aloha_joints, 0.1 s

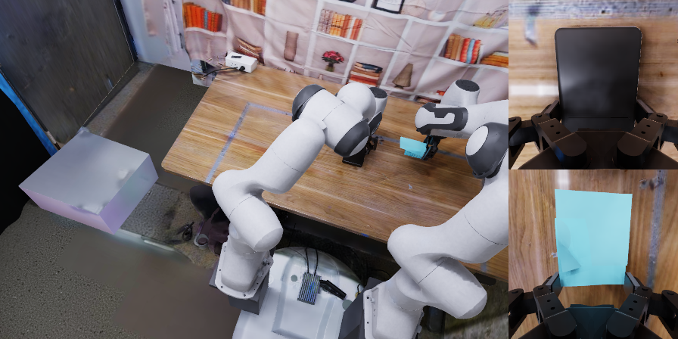R joints -34 19 34 -123 -16 138 -125, 567 -258 137, 0 0 -100, 100 1 0, 73. L joints -37 43 13 -103 -15 144 -61, 587 -17 7, -1 0 -100, 1 -100 0, 85. Camera -440 69 1249, 53 19 -83, 34 -94 0
[-0.644, 0.742, 0.224, -1.799, -0.258, 2.507, -1.061, 1.00, -0.596, 0.337, 0.586, -2.149, -0.277, 2.412, -2.189, 0.86]

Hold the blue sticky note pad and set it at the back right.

[-0.645, 0.731, 0.224, -1.806, -0.255, 2.509, -1.053, 1.00, -0.595, 0.334, 0.586, -2.152, -0.276, 2.413, -2.186, 0.83]
